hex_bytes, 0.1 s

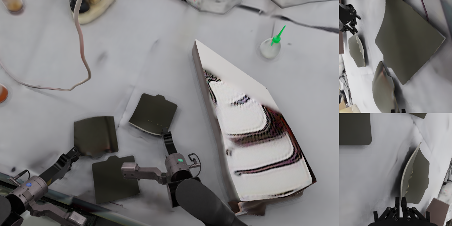R 45 849 268, -18 64 75, -15 -77 62, 4. L -224 842 193, 43 60 68, -39 80 -46, 12. Camera 875, 7 92 38, 100 -7 0

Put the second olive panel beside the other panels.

7FB8167E278D8047F2FFF80581C7E17FB7F87F7B9B
